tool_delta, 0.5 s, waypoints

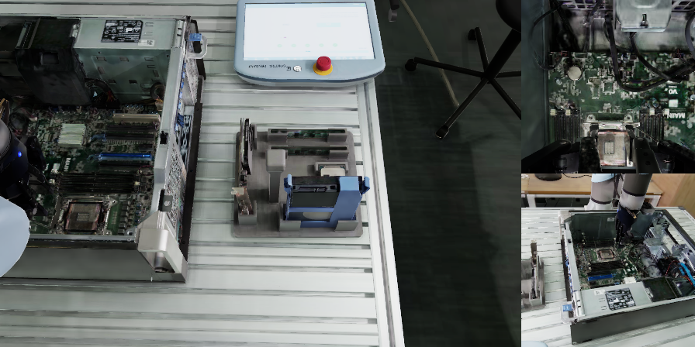R -349 644 285, 0 100 0, 3 0 100, 30. Camera 734, -1 89 46, 100 1 0

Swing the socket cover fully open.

R506500501500500500499
